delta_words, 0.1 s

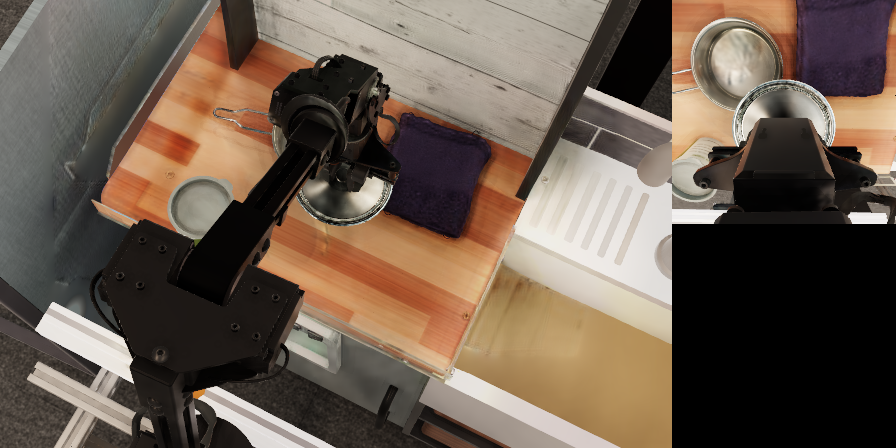R 8 780 342, -2 100 -2, 90 1 -44, 14. Camera 865, 0 94 35, 100 0 0

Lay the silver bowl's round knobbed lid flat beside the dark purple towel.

R right 18 down 2 near 25 cw 1 close 14
